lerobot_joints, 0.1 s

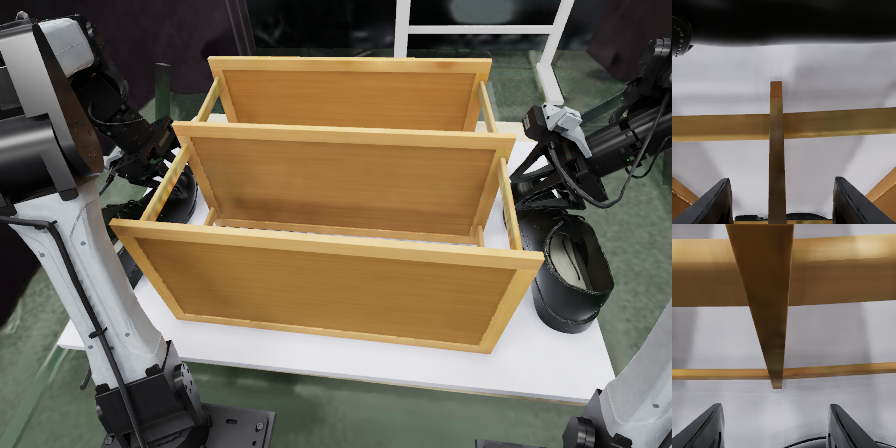R joints -13 115 89 -79 -45 -109, 348 -190 131, -1 73 -68, 100 0 -1, 50. L joints 27 123 105 -86 24 -60, 351 336 109, -1 -45 -89, 100 0 -1, 50. Camera -83 -5 561, 62 13 -77, 13 -99 -6
{"right_j1.pos": -13.4, "right_j2.pos": 114.6, "right_j3.pos": 89.5, "right_j4.pos": -79.3, "right_j5.pos": -45.4, "right_j6.pos": -108.9, "right_grip.pos": 51, "left_j1.pos": 27.3, "left_j2.pos": 122.6, "left_j3.pos": 104.8, "left_j4.pos": -85.7, "left_j5.pos": 23.7, "left_j6.pos": -59.7, "left_grip.pos": 51}

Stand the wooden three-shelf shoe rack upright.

{"right_j1.pos": -13.2, "right_j2.pos": 114.8, "right_j3.pos": 89.1, "right_j4.pos": -79.1, "right_j5.pos": -46.3, "right_j6.pos": -108.8, "right_grip.pos": 51, "left_j1.pos": 27.1, "left_j2.pos": 122.6, "left_j3.pos": 104.3, "left_j4.pos": -85.5, "left_j5.pos": 24.6, "left_j6.pos": -59.6, "left_grip.pos": 51}
